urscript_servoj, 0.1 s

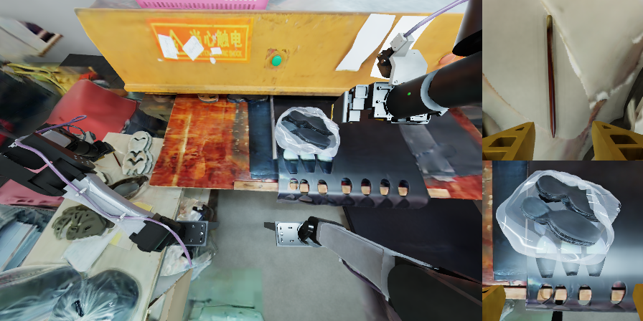R joints -13 77 98 -83 -6 -10, 276 -276 455, 48 0 -88, -1 -100 -1, 93. L joints 55 153 122 -39 6 14, 351 690 88, 29 22 -93, 63 -77 1, 38. Camera 48 0 704, 40 0 -92, 1 -100 0
servoj([-0.2226, 1.3448, 1.7105, -1.4479, -0.1038, -0.1814]) # right
rq_move(0) # right
servoj([0.9543, 2.6652, 2.1262, -0.6751, 0.1038, 0.2417]) # left
rq_move(151) # left

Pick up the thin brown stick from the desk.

servoj([0.9595, 2.6802, 2.1408, -0.6868, 0.0970, 0.2333]) # left
rq_move(154) # left
